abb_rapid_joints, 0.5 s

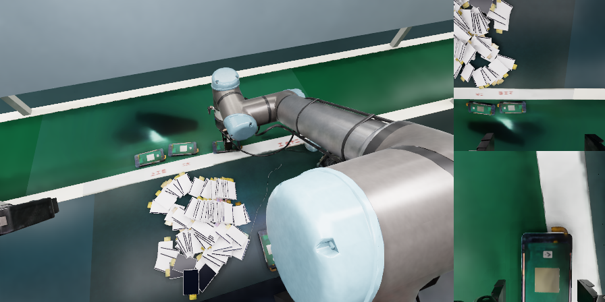R joints 92 -56 90 -124 -90 -80, 657 -91 38, 0 0 -100, -99 13 0, 72. L joints 71 -126 113 -104 -82 -17, 378 297 416, 46 -1 -89, 1 100 -1, 87. Camera 224 23 735, 48 -13 -87, -26 -97 0
T_ROB_R: MoveAbsJ [92.2,-55.9,90.2,-124.3,-90.1,-80.1], vmax, fine, tool0;
T_ROB_R: g_MoveTo 72.3;
T_ROB_L: MoveAbsJ [71.2,-125.8,112.6,-103.6,-82.4,-16.7], vmax, fine, tool0;
T_ROB_L: g_MoveTo 87.4;

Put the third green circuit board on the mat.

T_ROB_R: MoveAbsJ [92.3,-55.5,92.2,-126.8,-90.1,-80.1], vmax, fine, tool0;
T_ROB_R: g_MoveTo 71.9;
